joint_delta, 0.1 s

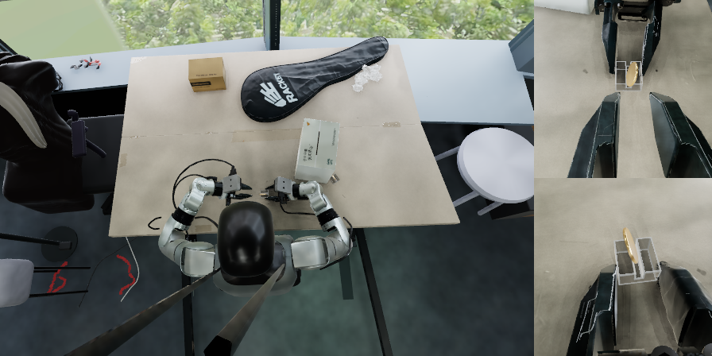R joints -16 -37 18 -6 12 10 62, 228 -48 10, 8 88 -46, 99 -10 -1, 28. L joints -28 44 -20 -19 -17 32 -64, 227 18 54, -1 -86 -50, -100 1 1, 21. Camera -41 -41 994, 32 -1 -95, -6 -100 -1

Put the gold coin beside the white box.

R502499500498500501500490 L497491492499506505508499
